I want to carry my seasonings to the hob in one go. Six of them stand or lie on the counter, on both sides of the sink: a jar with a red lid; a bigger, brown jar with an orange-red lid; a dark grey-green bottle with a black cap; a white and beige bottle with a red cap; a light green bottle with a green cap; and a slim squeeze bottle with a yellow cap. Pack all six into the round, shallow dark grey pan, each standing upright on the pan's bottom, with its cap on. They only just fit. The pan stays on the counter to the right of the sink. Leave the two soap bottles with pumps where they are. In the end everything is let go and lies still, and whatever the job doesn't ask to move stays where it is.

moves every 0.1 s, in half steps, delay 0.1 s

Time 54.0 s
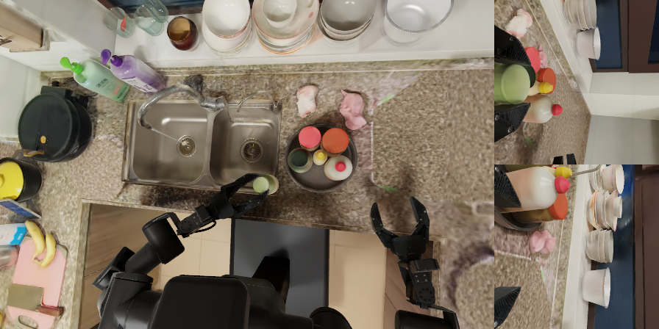C576 R557714244483526595598500517093e548653112 L470697252585521549550500413048e349696170

L635458475505498494490
L634466485505496494490
L610488504503494494490
L586504520503492494490
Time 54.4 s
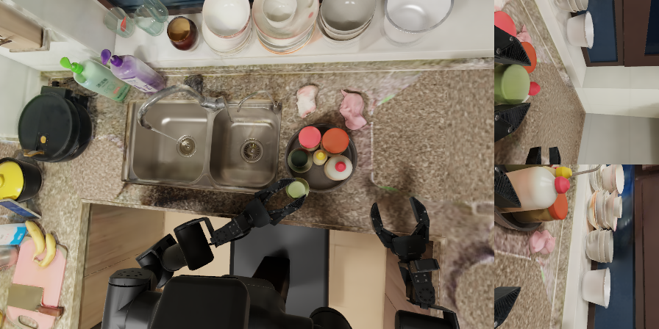C576 R557714244483526595598500517093e548653112 L495693249583519552553500415048e372709180

L551510529502492498490
L534504523500494496490
L514494517
L506488505
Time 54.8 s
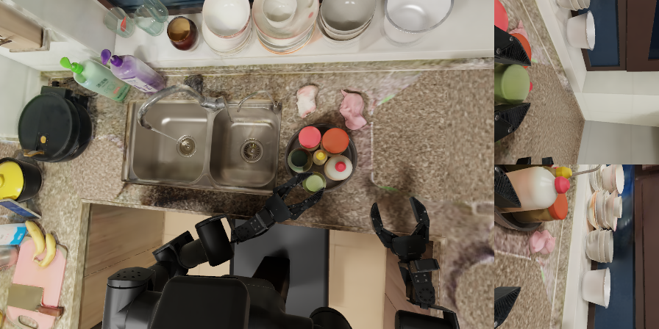C576 R557714244483526595598500517093e548653112 L505698254580520556557500418048e383712183

L502482502
L502482502
L502482502
L502482502
L502488500
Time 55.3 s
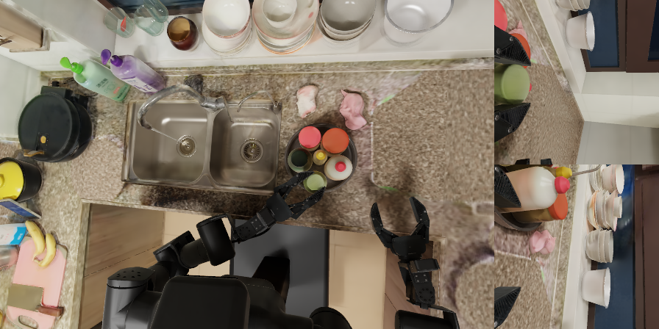C576 R557714244483526595598500517093e548653112 L505697255580519556557500418048e384712183

L500490500
L500494500
hold
hold
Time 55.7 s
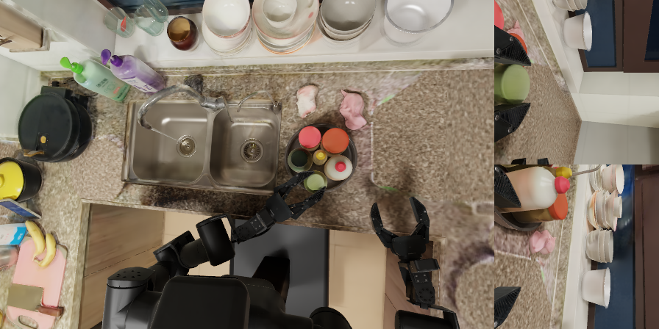C576 R557714244483526595598500517093e548653112 L505696255581518556557499418048e384712183

hold
L501502508
L504506516
L504514520502500502490
L502520516e490498521
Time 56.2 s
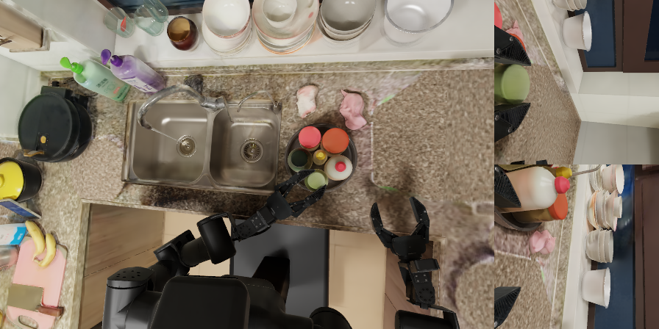C576 R557714244483526595598500517093e548653112 L506696256581517556557500418048e384712184

L499526510e482496516
L498532504
L498540498
L498546498
